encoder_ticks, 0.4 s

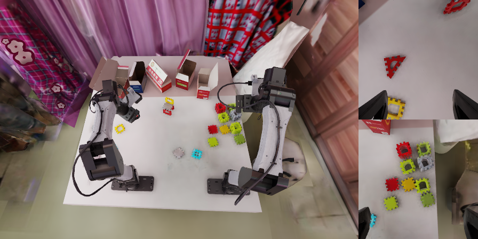R joints -12 78 98 -84 -5 -11, 278 -272 294, 44 1 -90, 2 -100 0, 98. L joints 13 83 68 -58 18 46, 312 248 146, 34 -24 -91, -58 -81 -1, 69. Camera -140 3 944, 47 1 -88, 4 -100 0
1913,2936,3158,1095,1987,1918,98,2193,2992,2816,1394,2252,2572,69

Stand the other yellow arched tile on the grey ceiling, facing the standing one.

1913,2936,3158,1095,1987,1918,98,2207,3136,2919,1247,2069,2707,70
